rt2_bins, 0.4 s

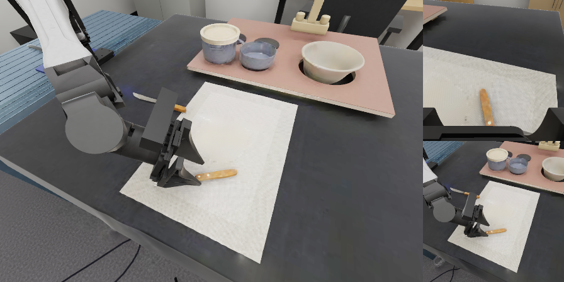R 601 -260 36, 84 29 -47, 31 -95 -2, 46. Camera 702 -397 373, -25 54 -81, 91 41 -2

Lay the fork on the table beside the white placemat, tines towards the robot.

0 131 129 119 128 128 128 99
